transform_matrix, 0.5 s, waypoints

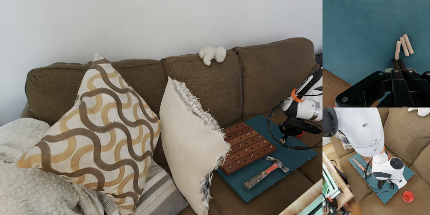R 424 -325 59, 0 1 -100, 75 66 0, 4. Camera 1 733 880, 70 -37 -60, -43 -90 5
matrix: -0.663 0.749 0.000 0.424 0.749 0.663 0.006 -0.325 0.005 0.004 -1.000 0.059; gripper: 0.004

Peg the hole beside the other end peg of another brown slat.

matrix: -0.616 0.788 0.002 0.435 0.788 0.616 0.004 -0.336 0.002 0.004 -1.000 0.081; gripper: 0.000
